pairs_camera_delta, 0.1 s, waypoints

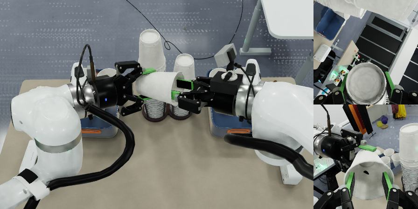R 47 -40 773, -87 -19 46, 49 -49 72, 57. L -12 -57 810, 87 -22 44, -1 -90 -43, 68. Camera 1058, -2 -55 -83

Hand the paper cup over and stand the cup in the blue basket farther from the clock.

R: position x=-8 y=-1 z=+3 rotation rx=+0.4 ry=-0.3 rz=+0.3 grip=-1 | L: position x=+3 y=+2 z=-1 rotation rx=+0.0 ry=+0.4 rz=+0.2 grip=+1
